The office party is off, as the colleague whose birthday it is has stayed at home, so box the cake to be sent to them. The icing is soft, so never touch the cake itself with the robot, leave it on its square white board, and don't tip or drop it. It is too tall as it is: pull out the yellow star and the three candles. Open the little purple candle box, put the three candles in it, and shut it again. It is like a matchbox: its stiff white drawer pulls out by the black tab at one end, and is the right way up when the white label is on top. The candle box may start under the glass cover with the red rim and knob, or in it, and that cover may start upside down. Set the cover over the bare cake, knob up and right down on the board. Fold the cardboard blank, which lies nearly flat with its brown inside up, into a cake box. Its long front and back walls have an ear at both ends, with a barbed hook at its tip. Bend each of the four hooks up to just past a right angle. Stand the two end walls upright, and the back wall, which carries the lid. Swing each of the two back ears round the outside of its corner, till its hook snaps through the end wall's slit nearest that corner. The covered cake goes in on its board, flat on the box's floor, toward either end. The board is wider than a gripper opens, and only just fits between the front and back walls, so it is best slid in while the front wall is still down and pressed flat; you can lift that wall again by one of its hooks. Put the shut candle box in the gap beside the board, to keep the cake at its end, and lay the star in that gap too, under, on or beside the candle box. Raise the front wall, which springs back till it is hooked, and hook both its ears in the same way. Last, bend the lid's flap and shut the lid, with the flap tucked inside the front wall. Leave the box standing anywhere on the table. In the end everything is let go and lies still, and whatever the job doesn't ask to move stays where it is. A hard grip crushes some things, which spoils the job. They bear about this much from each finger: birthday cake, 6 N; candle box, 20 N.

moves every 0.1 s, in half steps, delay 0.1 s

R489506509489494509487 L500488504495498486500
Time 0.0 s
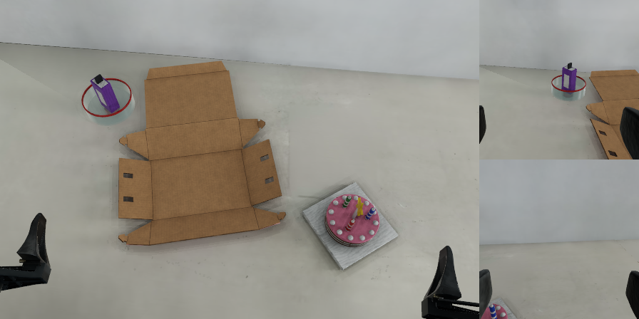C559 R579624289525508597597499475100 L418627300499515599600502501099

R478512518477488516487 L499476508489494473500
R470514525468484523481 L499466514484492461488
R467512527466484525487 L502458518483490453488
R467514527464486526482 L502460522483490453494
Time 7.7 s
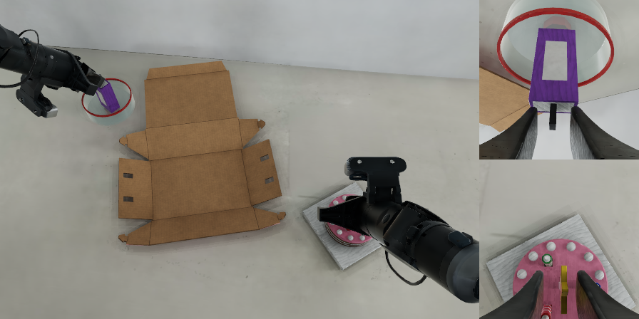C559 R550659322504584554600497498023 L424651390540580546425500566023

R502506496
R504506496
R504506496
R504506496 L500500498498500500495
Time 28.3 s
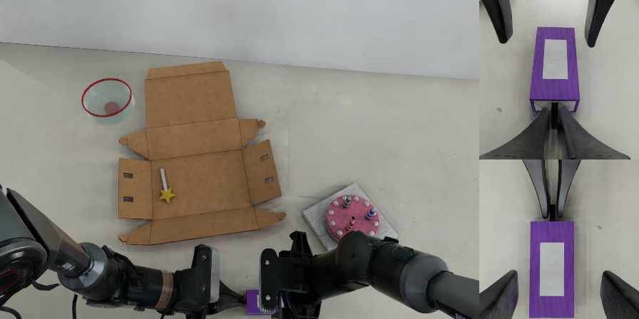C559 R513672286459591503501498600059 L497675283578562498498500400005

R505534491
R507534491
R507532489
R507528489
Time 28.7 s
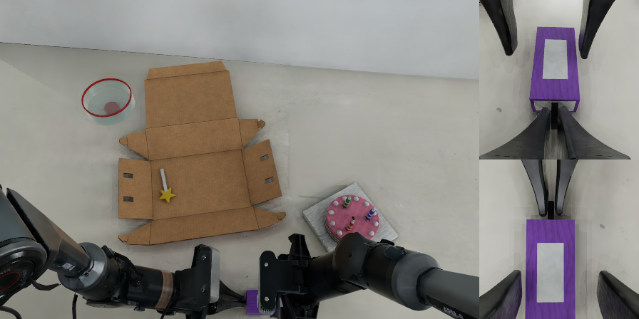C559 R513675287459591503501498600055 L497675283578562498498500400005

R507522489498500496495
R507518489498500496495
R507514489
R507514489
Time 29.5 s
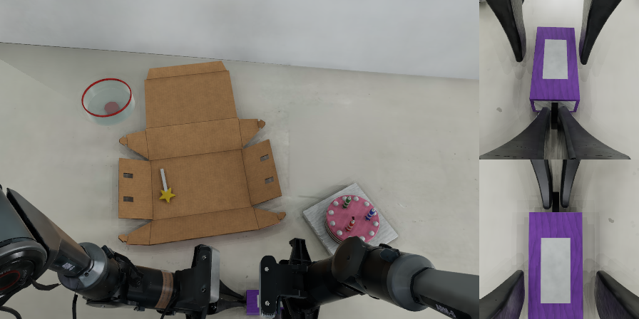C559 R513677286461592502501498600050 L497675283578562498498500400005

hold
hold
hold
hold
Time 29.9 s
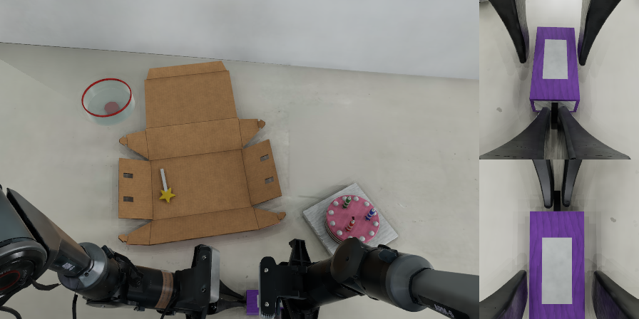C559 R513678285461592502501498600047 L497675283578562498498500400005

R500500498500500500495
R500500498500500500495
R500500500500500500494
R500498500500500500494
R500498502500500500494
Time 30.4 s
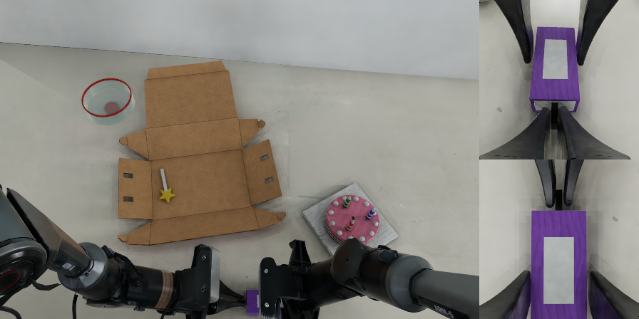C559 R514678285461592502501499600040 L497675283578562498498500400005

R500498502500500500494
R498498502500500500495
hold
hold
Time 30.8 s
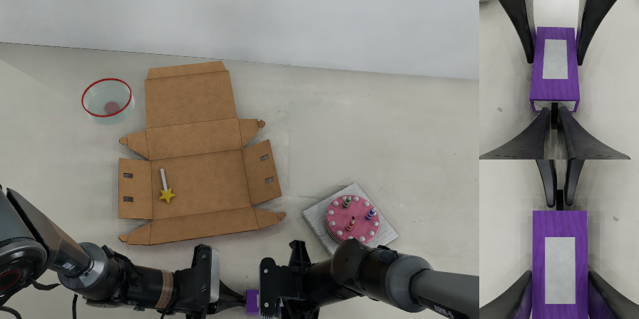C559 R514678285461592502501499600037 L497675284578562498498500400005

R500498500500498502507
R498498500
hold
hold
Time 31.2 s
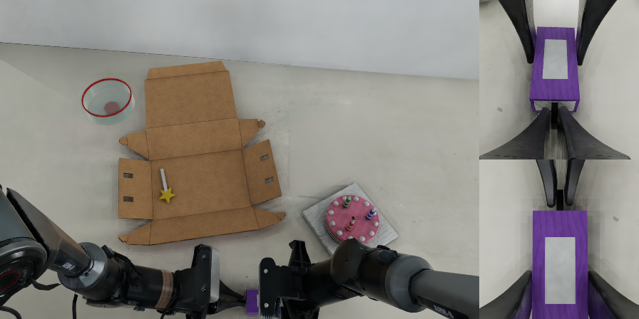C559 R514678285461592502501499600037 L497675284578562498498500400005

L482500500
L464500500
L450500499
L442498500
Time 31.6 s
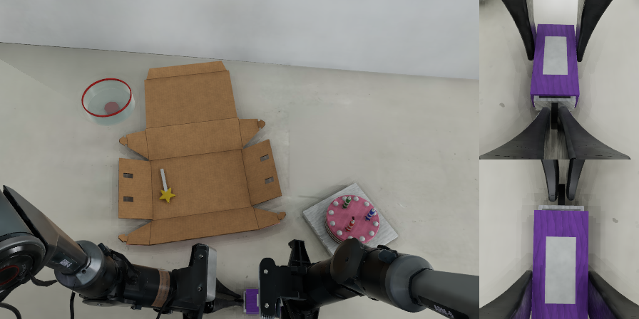C559 R513678285461592502500498600037 L495675284579562498498500400005

L458498498
L462498498
L463498496
L462498498
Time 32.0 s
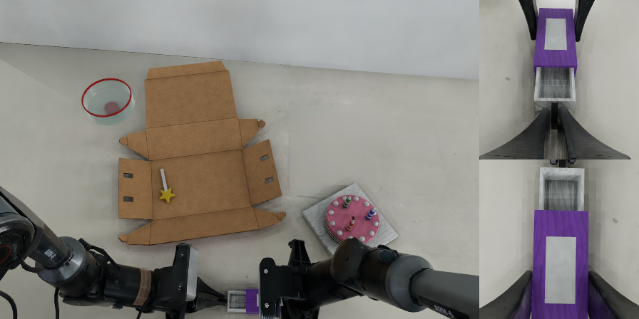C559 R513678285461592502500498600037 L488675284579562498497500400005

L472496497
L478496498
L478496498
L478496498
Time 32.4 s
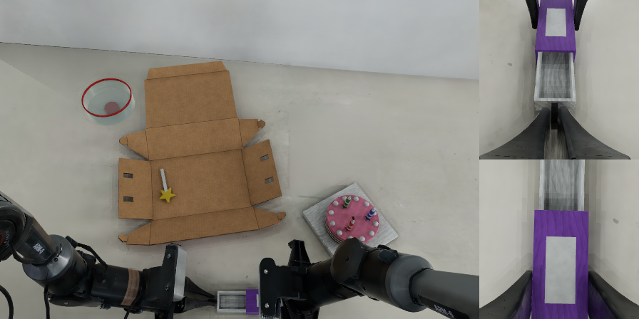C559 R513678285461592501500498600037 L484675284579562498497500400005

L478496498
L478496498
L478496498
L484496498
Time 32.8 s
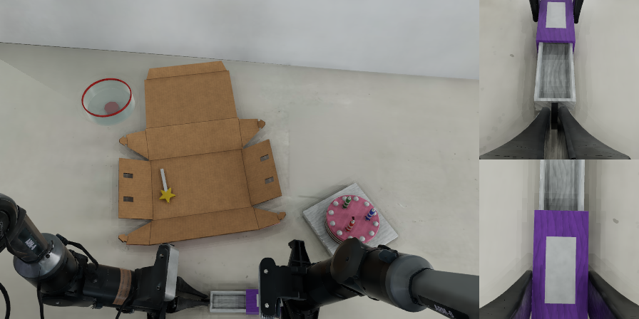C559 R513678285461592501500498600037 L481675284579562498497500400005

L492496497
L496496498
L496496498
L496496498
L496496498
L498496498
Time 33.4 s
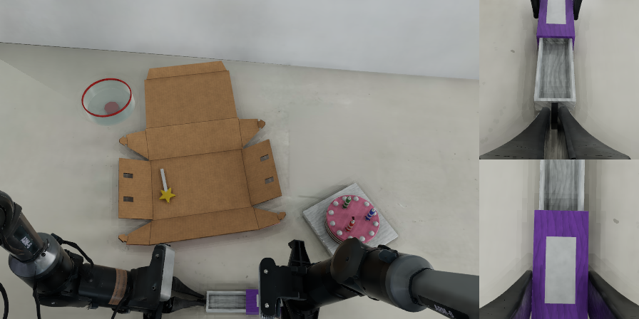C559 R513678285461592501500499600037 L480675284579562498497500400005

hold
hold
hold
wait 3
R502502502502502498519
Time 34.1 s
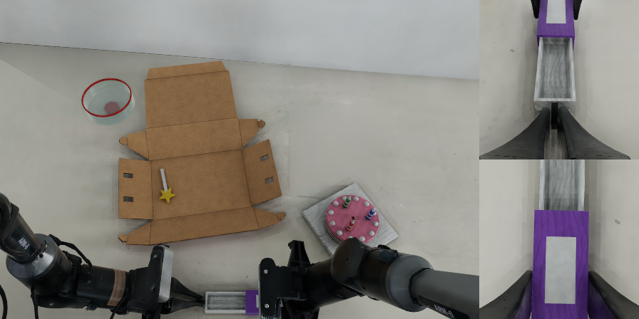C559 R513678285460592501500499600037 L480675283579562498498500400005

R502502502502502498519
R502502502502500500512
hold
hold
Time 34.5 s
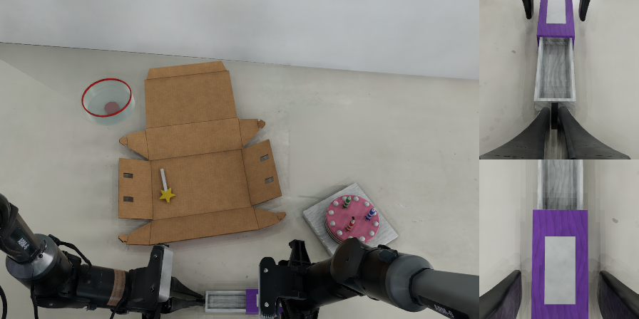C559 R513678285461592501501499600055 L480674284579561498498500400005

hold
hold
R500484500
R500468500
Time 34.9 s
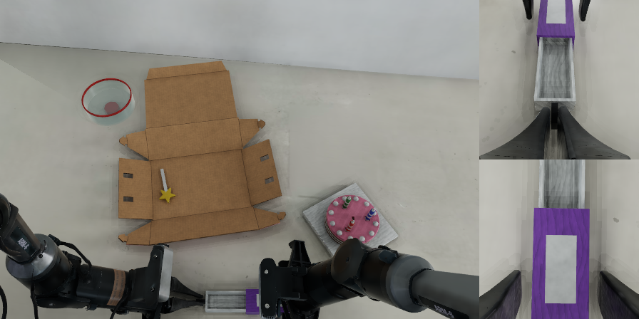C559 R513678285461592502500498600055 L480674284579561498498500400005

R498454500
R496446500
R514432517503490488500
R531422531508480475500
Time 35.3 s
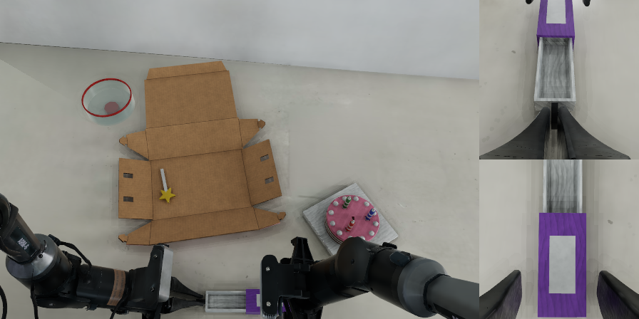C559 R514672285461592502500498600055 L480674284579561498498500400005

R553428545509476467495
R565442552511476465495
R558460543507480473494
R559464545507480473494
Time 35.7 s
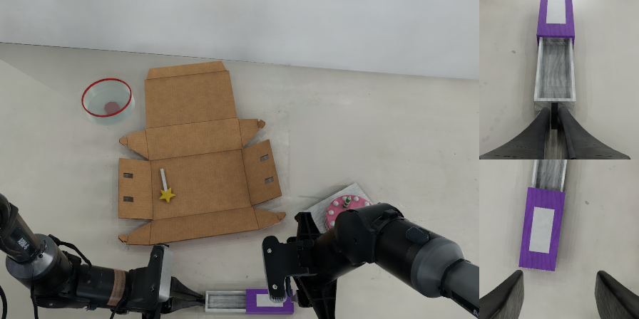C559 R521662291476597501486495599051 L480674284579561498498500400005

R563464548509478473494
R555468545510480475500
R561472548509480473494
R565474552509478471495
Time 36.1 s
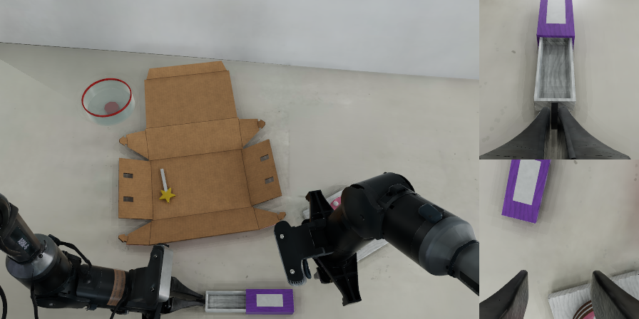C559 R529657298488599504475493597044 L480674284579561498498500400005

R559480547505482473494
R563482548507480471494
R567482552507478469494
R559484547507480473494
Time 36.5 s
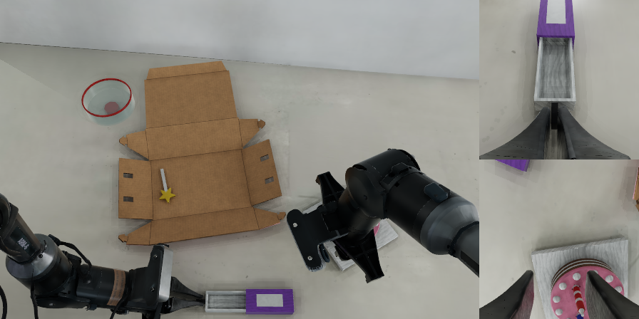C559 R538654306501600508464493593036 L480674284579561498498500400005

R561486550507480473495
R559488549505482473500
R559490547506482475500
R545492534504488480500
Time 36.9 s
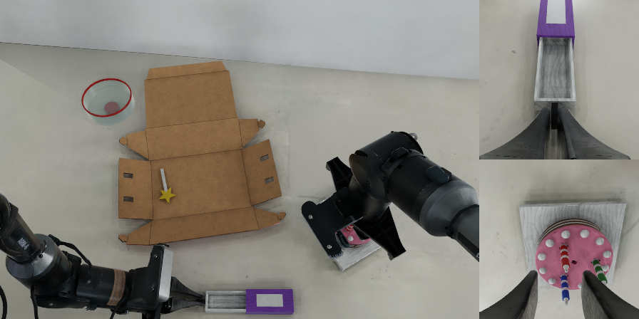C559 R546652313513598513453495588031 L480674284579561498498500400005

R537498529504490483500
R533502527504490483500
R529504527505490485500
R527504526505492487500
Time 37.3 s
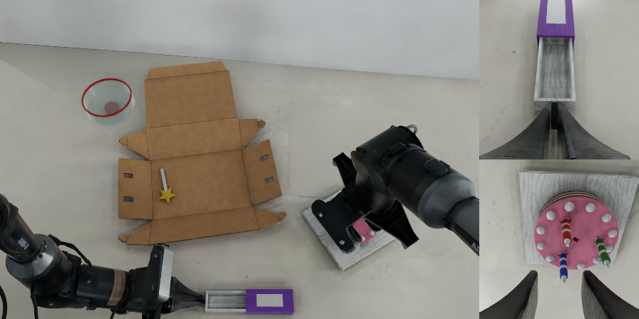C559 R552653316520597515447498585031 L480674284579561498498500400005

R522504524505492489500
R520504522505494489500
R520506520505494489500
R522506518503494492500
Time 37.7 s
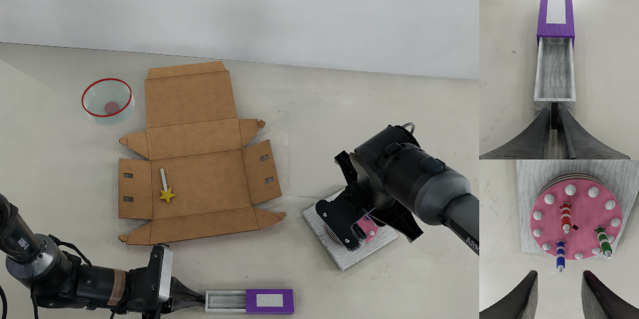C559 R554653319524595518443499582031 L480674284579561498498500400005

R520506516503496492500
R515504511501498494500
R511504507
R509502505
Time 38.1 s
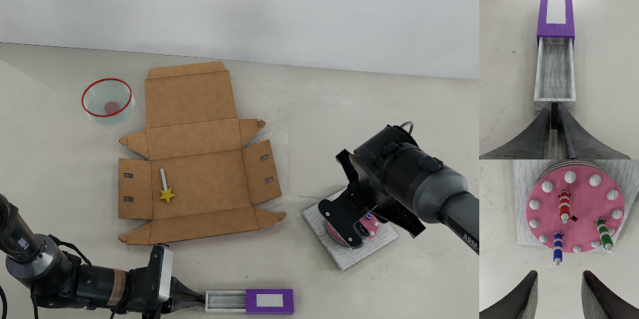C559 R556654321526594519441500581031 L480674284579561498498500400005

R508502503
R508502503
R508502503
R506502503
R504502502
hold
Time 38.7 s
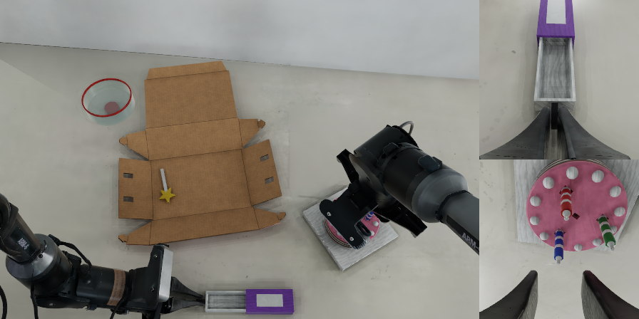C559 R557654321527594519441500581031 L480674284579561498498500400005

hold
hold
R502514500
R502526502
R502530502
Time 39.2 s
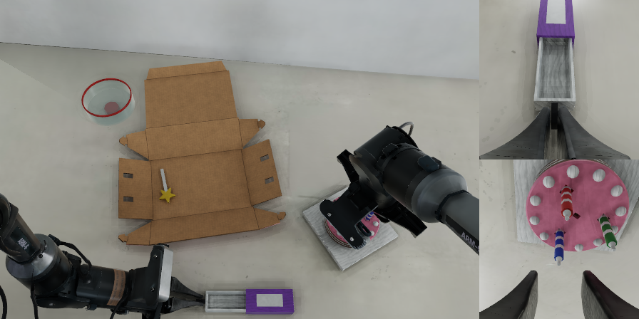C559 R557655321528594520441501581031 L480674284579561498498500400005

R502522502
R500516502
R500516502
R500516502
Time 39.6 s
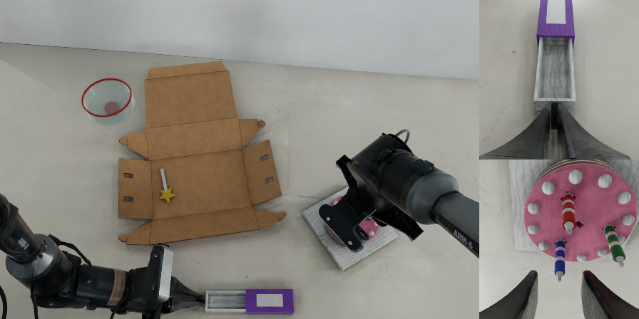C559 R558659321528594519441501581031 L480674284579561498498500400005

R502518502
R502518502
R502516502
R500510500500500500495
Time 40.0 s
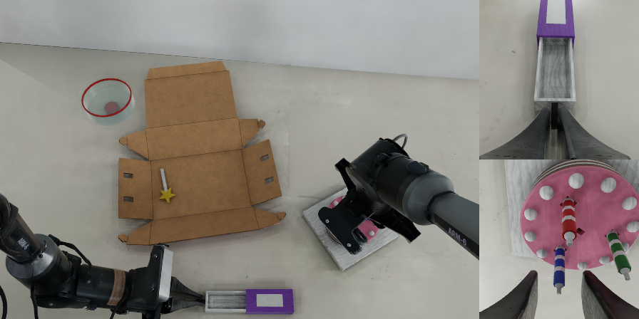C559 R558662322528594519441501581031 L480674284579561498498500400005

R500504500500500500495
hold
hold
hold
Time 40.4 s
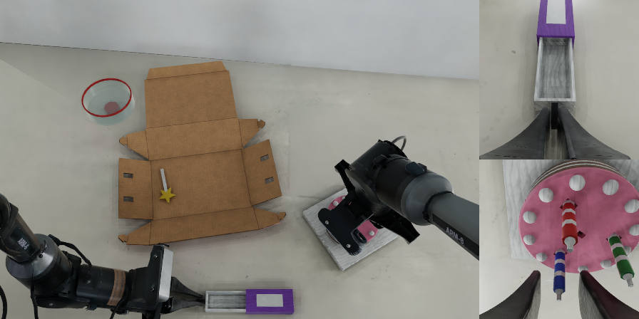C559 R558663322528594519441501581027 L480674284579561498498500400005

hold
R500500500500500500495
R500500500500500500495
R500500500500500500495
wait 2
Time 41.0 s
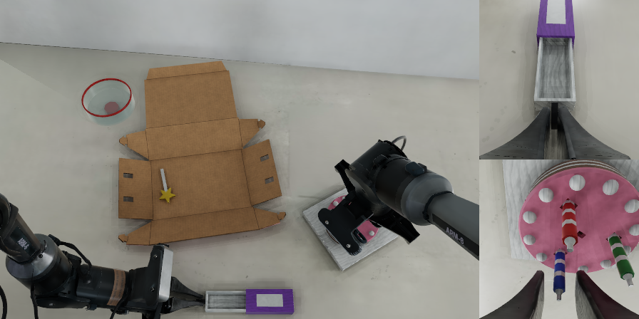C559 R558663322528594519441501581021 L480674284579561498498500400005

hold
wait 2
R500500500500500500495
R500500500500500500495
R500500500500500500491
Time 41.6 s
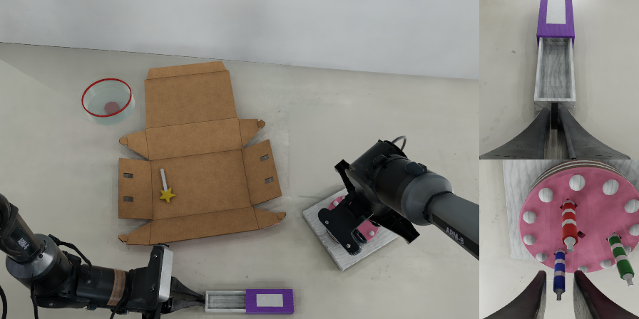C559 R558663322528594519441501581017 L480674284579561498498500400005

R500500500500500500492
R500500500500500500494
R500500500500500500495
R500500500500500500495
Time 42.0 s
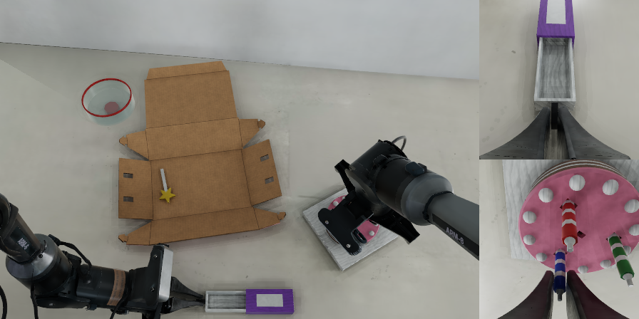C559 R558663322528594519441501581008 L480674284579561498498500400005

R500500500500500500495
R500500500500500500505
hold
hold
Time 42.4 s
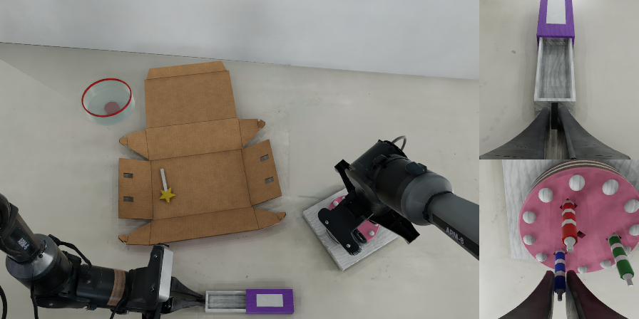C559 R558663322528594519441501581007 L480674284579561498498500400005

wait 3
R500488500
R500476500
R498466500
R498456502
R496446502515502507500
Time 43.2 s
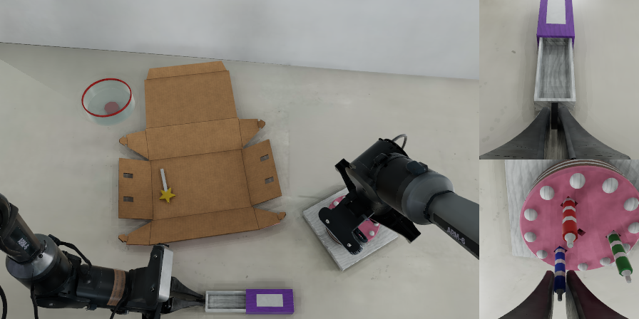C559 R558662322528594519441501581007 L480674284579561498498500400005

R494440501529506511500
R488438497540508516500
R482442498544506518500
R471446495544502520500
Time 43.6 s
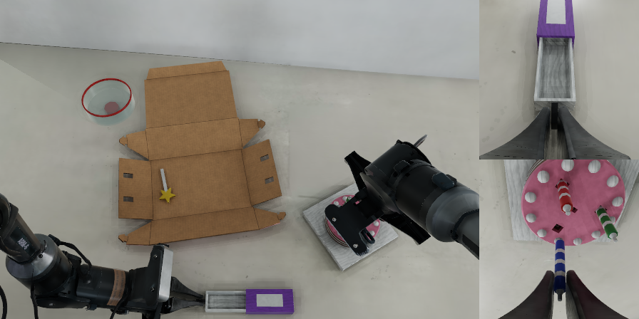C559 R558653321525592531445488582007 L480674284579561498498500400005

R463448492545498524500
R454454486543496528500
R448458483541494530500
R442464478537492533500
